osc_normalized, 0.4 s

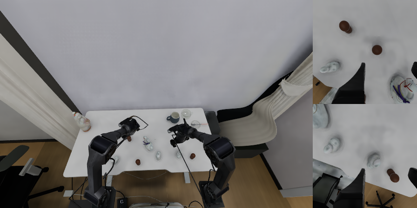R 297 -171 172, 4 -1 -100, 42 -91 3, 80. L 387 191 167, 22 28 -93, 64 -77 -7, 84. Camera -54 11 1057, 63 -3 -78, -5 -100 1

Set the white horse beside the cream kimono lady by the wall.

[-0.058, -0.309, 0.074, 0.012, -0.031, -0.139, -0.60, -0.079, -0.202, -0.033, -0.007, -0.002, -0.060, -0.67]
